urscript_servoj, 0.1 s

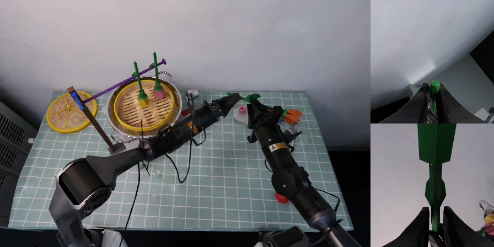R joints 22 57 -35 30 -15 76, 336 -203 336, 97 24 -6, -12 24 -96, 12. L joints -45 111 -74 18 -54 -76, 357 -150 346, 46 -84 30, -58 -3 81, 7. Camera -17 -15 849, 50 1 -87, 1 -100 0
servoj([0.3771, 0.9885, -0.6146, 0.5272, -0.2705, 1.3319]) # right
rq_move(224) # right
servoj([-0.7829, 1.9378, -1.2916, 0.3174, -0.9385, -1.3217]) # left
rq_move(237) # left

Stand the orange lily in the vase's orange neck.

servoj([0.3679, 0.9984, -0.6206, 0.4979, -0.2787, 1.3656]) # right
rq_move(255) # right
servoj([-0.7807, 1.9394, -1.2935, 0.3191, -0.9429, -1.3184]) # left
rq_move(255) # left
